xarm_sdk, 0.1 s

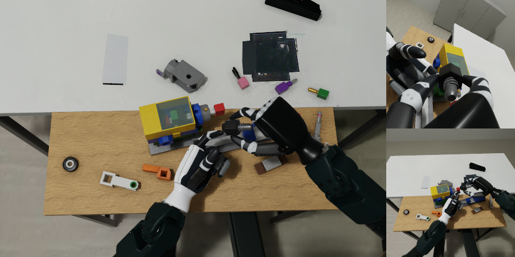R 420 -36 246, 11 93 -35, 88 8 47, 29, tips 8 71 188, 24 120 186, 7 87 132, -14 98 127, -34 112 121. L 395 -11 219, 43 -49 76, 81 -17 -56, 48, tips 9 93 188, -1 145 196, 15 94 146, 37 102 140, 57 114 131. Camera 180 39 1017, 29 0 -96, 1 -100 0
right.set_servo_cartesian([420.4, -35.8, 245.7, 127.3, -54.2, 141.7])
right.set_gripper_position(249)
right.move_thumb(8.1, 70.8, 188.2)
right.move_index(23.7, 120.3, 186.2)
right.move_middle(7.1, 87.2, 131.7)
right.move_ring(-14.4, 98.1, 126.9)
right.move_little(-33.8, 112.1, 120.9)
left.set_servo_cartesian([395.0, -10.9, 218.8, -36.6, 18.8, -115.5])
left.set_gripper_position(411)
left.move_thumb(9.2, 93.0, 187.9)
left.move_index(-0.7, 144.6, 196.0)
left.move_middle(15.2, 94.1, 146.0)
left.move_ring(37.0, 101.9, 139.6)
left.move_little(57.1, 113.6, 131.4)

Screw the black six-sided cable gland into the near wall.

right.set_servo_cartesian([420.4, -35.8, 245.7, 127.4, -54.2, 141.6])
right.set_gripper_position(0)
right.move_ring(-14.4, 98.2, 126.8)
left.set_servo_cartesian([398.8, -16.7, 224.7, -36.6, 18.0, -115.9])
left.set_gripper_position(409)
